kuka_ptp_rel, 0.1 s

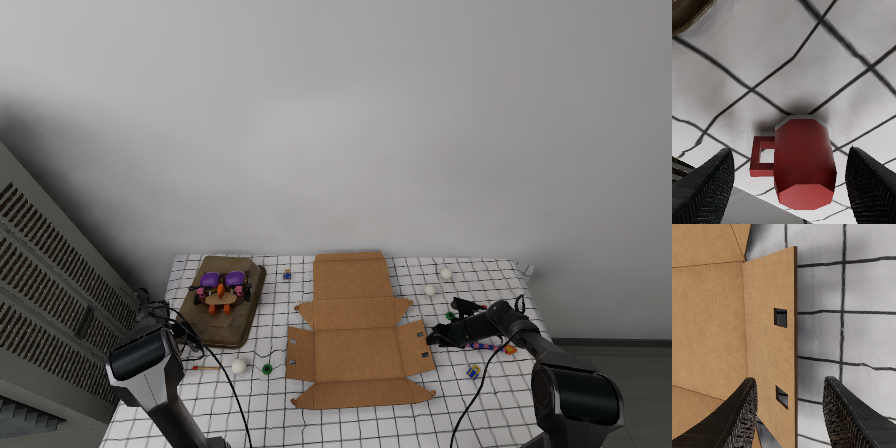R joints -7 96 -50 39 50 -36, 300 -229 81, 12 47 -87, 6 -88 -47, 36. L joints 34 114 -66 20 54 64, 236 538 33, -25 23 -94, -69 -73 1, 62. Camera -67 48 936, 69 1 -73, 1 -100 0

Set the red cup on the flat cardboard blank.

L: PTP_REL {A1 0.09, A2 0.18, A3 0.13, A4 0.10, A5 -0.31, A6 -0.06}
L: GRIP(60.8)
